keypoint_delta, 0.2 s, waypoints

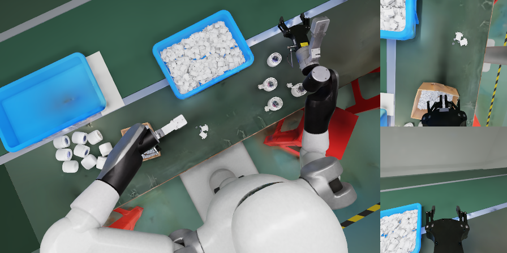R 374 879 437, -17 26 95, 98 0 17, 69. L -151 1042 -13, 0 100 0, 56 0 -83, 7. Camera 1132, 0 100 5, 100 0 0

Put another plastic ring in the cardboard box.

L469526490496500505505500496
